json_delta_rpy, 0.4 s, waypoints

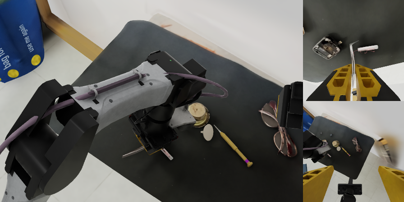R 277 -274 310, 47 -1 -88, 0 -100 1, 94. L 297 3 35, -14 15 -98, -76 -65 1, 5. Camera -20 -50 819, 48 7 -88, 14 -99 0

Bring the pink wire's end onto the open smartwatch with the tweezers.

{"right": {"position": {"x": 0.1, "y": 0.0, "z": 0.1}}, "left": {"position": {"x": 7.2, "y": 1.4, "z": 1.2}, "rotation": {"roll": -0.1, "pitch": -0.4, "yaw": -0.5}, "grip": 0.00}}
